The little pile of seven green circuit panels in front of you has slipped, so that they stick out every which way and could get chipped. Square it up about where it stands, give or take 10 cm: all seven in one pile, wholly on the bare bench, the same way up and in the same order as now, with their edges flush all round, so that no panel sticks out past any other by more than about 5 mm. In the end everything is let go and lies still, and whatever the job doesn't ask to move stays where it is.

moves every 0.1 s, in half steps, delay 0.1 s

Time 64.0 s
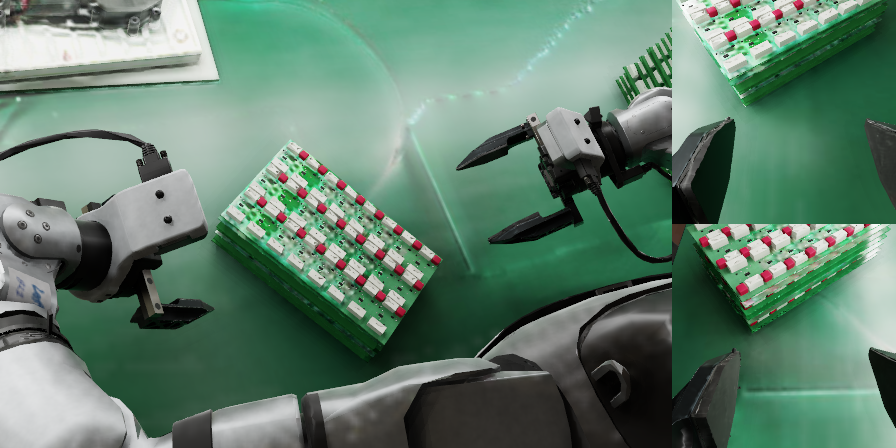C557 R592667351423556470464500593072e649616333 L527667325578556529537498407072e506619273

hold
hold
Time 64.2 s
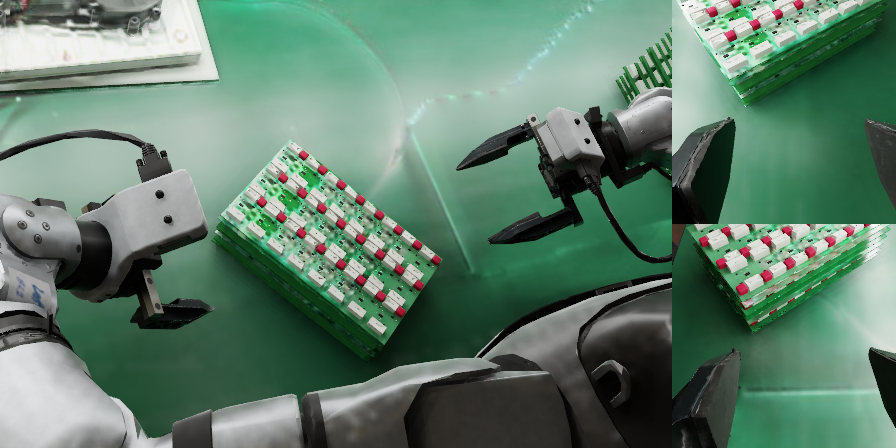C557 R592667351423556470464500593072e649616333 L527667325578556529537498407072e506619273

done
